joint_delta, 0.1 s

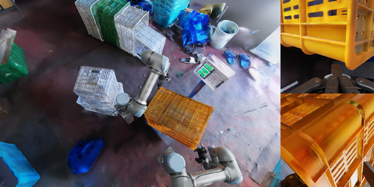R joints -121 -190 -65 -160 151 64, 365 -411 315, 22 89 39, 35 -45 82, 88. L joints -71 -146 -91 -82 81 101, 467 290 380, -65 -39 -65, -69 -3 72, 0. Camera -159 -108 1814, 27 31 -91, 76 -65 0

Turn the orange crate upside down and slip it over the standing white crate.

R499494505498504506500 L499501502498500499501
